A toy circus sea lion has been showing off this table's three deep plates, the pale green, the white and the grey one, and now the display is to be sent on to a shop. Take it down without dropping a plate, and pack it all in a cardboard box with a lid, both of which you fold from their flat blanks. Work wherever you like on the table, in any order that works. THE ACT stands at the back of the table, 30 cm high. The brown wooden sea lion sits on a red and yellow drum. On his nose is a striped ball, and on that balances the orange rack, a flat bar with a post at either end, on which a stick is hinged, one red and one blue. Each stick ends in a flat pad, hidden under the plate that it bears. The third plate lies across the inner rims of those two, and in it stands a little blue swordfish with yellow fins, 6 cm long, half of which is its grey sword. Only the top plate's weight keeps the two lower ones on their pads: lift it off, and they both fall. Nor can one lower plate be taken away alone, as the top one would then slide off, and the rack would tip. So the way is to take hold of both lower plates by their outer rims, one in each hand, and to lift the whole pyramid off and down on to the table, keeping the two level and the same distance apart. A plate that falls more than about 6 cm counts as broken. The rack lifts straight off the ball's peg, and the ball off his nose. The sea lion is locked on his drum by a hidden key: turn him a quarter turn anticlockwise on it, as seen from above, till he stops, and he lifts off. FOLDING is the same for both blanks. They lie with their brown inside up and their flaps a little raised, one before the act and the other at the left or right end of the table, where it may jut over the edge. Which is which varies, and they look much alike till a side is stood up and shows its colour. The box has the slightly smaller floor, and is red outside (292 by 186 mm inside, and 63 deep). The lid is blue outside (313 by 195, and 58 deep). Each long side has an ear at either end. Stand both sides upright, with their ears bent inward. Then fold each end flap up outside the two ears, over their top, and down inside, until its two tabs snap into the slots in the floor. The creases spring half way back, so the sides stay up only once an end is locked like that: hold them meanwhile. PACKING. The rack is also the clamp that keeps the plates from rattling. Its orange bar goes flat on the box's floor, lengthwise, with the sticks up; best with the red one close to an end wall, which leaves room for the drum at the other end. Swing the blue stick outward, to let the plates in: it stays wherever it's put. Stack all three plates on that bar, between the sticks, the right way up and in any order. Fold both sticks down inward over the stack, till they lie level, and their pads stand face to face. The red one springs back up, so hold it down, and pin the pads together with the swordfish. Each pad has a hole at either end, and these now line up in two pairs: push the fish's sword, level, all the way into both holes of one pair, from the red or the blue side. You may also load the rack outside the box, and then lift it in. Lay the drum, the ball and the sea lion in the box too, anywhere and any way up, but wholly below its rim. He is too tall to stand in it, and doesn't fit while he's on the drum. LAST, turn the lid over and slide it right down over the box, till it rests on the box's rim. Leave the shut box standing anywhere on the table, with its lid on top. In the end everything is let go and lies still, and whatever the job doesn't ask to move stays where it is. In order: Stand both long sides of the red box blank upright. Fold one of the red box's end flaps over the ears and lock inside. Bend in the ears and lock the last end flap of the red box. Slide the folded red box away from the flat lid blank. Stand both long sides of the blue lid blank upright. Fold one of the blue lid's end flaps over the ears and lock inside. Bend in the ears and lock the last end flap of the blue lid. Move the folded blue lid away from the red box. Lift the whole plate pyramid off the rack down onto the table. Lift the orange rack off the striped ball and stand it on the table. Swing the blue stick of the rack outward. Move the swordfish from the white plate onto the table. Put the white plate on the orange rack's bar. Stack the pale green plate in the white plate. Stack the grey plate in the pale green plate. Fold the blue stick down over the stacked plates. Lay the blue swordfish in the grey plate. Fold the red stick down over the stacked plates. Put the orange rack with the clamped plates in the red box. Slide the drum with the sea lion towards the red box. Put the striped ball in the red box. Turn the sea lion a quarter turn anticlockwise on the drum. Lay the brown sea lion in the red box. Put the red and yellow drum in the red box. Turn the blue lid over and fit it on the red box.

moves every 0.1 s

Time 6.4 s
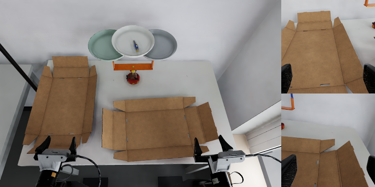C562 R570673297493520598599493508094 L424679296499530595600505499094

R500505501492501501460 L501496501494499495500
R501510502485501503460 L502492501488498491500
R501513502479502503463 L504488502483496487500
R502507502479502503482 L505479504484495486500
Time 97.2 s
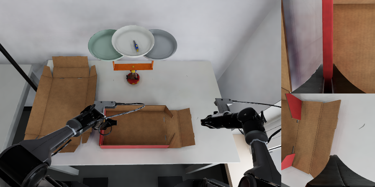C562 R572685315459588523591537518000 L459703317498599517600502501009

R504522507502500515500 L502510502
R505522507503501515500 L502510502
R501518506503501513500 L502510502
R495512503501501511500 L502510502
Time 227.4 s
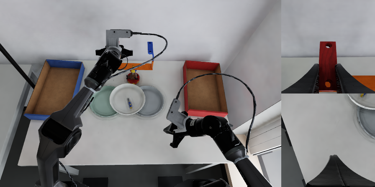C562 R528672302449585514540509591000 L475646386498561579600501501023

L499476498
L497480484
L495484470499501499490
L495489470
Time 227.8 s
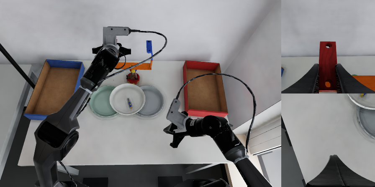C562 R528672302449585514540509591000 L472641381498562578600502501023

L497493466
L499500462501502498490
L500506461501503498490
L500508460501503499490
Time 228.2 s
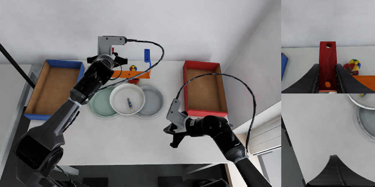C562 R528672302449585514540509591000 L470641368500563578600501499023

L499509460502503499490
L499510462501502499490
L499512462501502499490
L499514461500502499490
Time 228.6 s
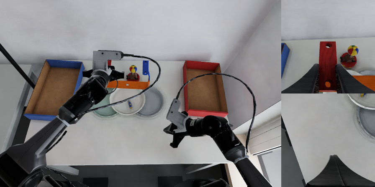C562 R528672302449585514540509591000 L468642354502561579600500497023

L499516462500503500490
L497518462
L496519462499502501490
L496520463
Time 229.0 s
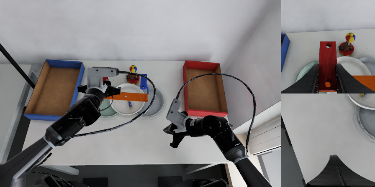C562 R528672302449585514540509591000 L467645340506560580600499493023

L496520463498502502490
L495521462498501503490
L493522463497500504490
L491525464497499504490
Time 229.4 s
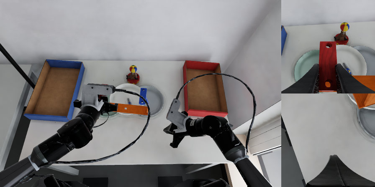C562 R528672302449585514540509591000 L466646328511559580599496489023

L490527464497499505490
L491526466498499506490
L490531469498498506490
L489535471498498507490
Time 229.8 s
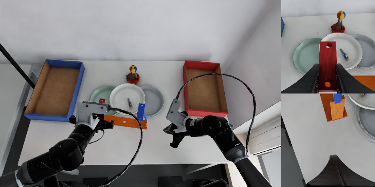C562 R528672302449585514540509591000 L464652313516560579599494485023

L489537474498497508490
L490539482499497508490
L490538489500496509490
L490536494501496509490
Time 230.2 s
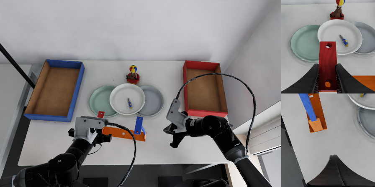C562 R528672302449585514540509591000 L463660306518561577598492484023

L491531497502496509490
L491527499502496509490
L492520502503496510490
L493518504503496510490
